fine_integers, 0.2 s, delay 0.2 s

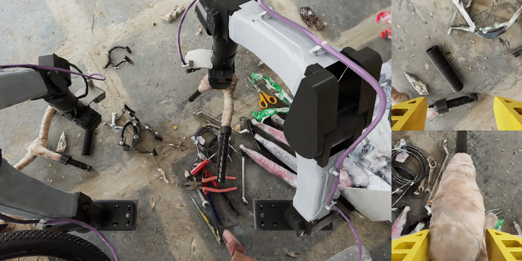R 393 -69 266, 2 0 -100, 100 -4 2, 43. L 292 362 174, -2 12 -99, -49 -87 -9, 55. Camera 84 0 799, 26 0 -97, 0 -100 0
39340,-6900,26553,22571,21626,298,4336,29167,36173,17385,-29346,7652,770,5480

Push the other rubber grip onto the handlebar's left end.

41410,-5665,25462,25993,17617,1348,15,28207,39859,12789,-30167,2292,219,4704
